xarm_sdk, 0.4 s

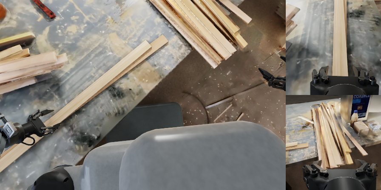R 292 -451 249, 75 30 -59, 37 -93 -1, 89. L 206 372 44, 32 -47 -82, -83 -56 0, 66. Camera 119 12 973, 15 -2 -99, -11 -99 0
right.set_servo_cartesian([291.7, -450.7, 249.1, -179.1, -53.9, 20.8])
right.set_gripper_position(850)
left.set_servo_cartesian([206.3, 371.9, 43.8, -179.9, -35.0, -55.6])
left.set_gripper_position(628)

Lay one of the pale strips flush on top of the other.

left.set_servo_cartesian([206.3, 372.7, 37.6, -179.8, -35.0, -55.6])
left.set_gripper_position(619)
